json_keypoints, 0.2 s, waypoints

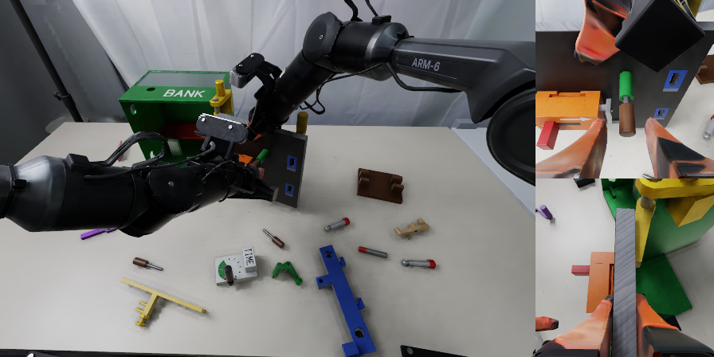R 409 18 205, 27 54 -80, 90 -44 1, 16. L 323 22 172, 76 -39 -52, -45 -89 -1, 31. Camera -14 -12 481, 72 0 -70, 0 -100 0
{"right": {"points": [376.5, -46.4, 300.8, 392.5, 25.7, 204.5, 424.7, 9.9, 204.8]}, "left": {"points": [231.8, 68.1, 234.4, 311.6, -1.0, 171.8, 334.9, 44.7, 172.1]}}

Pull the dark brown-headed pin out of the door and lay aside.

{"right": {"points": [375.7, -44.3, 300.9, 398.8, 24.7, 204.9, 416.8, 15.9, 205.1]}, "left": {"points": [232.6, 67.9, 235.3, 313.7, -0.6, 173.9, 336.4, 44.3, 174.4]}}
